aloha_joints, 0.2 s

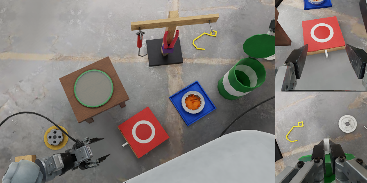R joints -142 18 90 114 127 -26 51, 332 -572 358, 33 -27 -90, -64 -77 0, 8. L joints 84 -29 -8 -108 -9 -5 49, 204 123 222, 0 -77 -64, -100 0 0, 59. Camera 123 30 1200, 22 -10 -97, -40 -92 0
[1.470, -0.513, -0.133, -1.889, -0.161, -0.079, 0.851, 0.58, -2.480, 0.318, 1.574, 1.988, 2.220, -0.457, 0.899, 0.08]

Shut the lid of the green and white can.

[1.470, -0.513, -0.133, -1.889, -0.161, -0.079, 0.851, 0.59, -2.482, 0.356, 1.584, 2.035, 2.221, -0.464, 0.922, 0.04]
